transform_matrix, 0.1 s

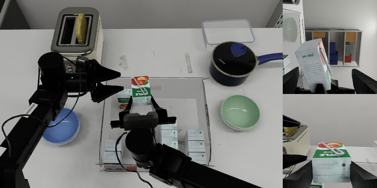R 339 12 242, 99 6 -11, 6 -100 0, 50. L 387 80 255, 5 -100 -6, 0 -6 100, 70. Camera -24 6 898, 50 1 -87, 0 -100 -1
right matrix: 0.109 0.064 0.992 0.339 0.010 -0.998 0.064 0.012 0.994 0.003 -0.109 0.242; gripper: 0.050
left matrix: 0.999 0.004 0.051 0.387 0.051 -0.057 -0.997 0.080 -0.002 0.998 -0.057 0.255; gripper: 0.070

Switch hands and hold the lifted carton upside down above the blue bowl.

right matrix: -0.049 0.004 0.999 0.344 -0.002 -1.000 0.004 0.013 0.999 -0.002 0.049 0.259; gripper: 0.039
left matrix: 1.000 0.021 0.005 0.387 0.006 -0.023 -1.000 0.073 -0.020 1.000 -0.024 0.258
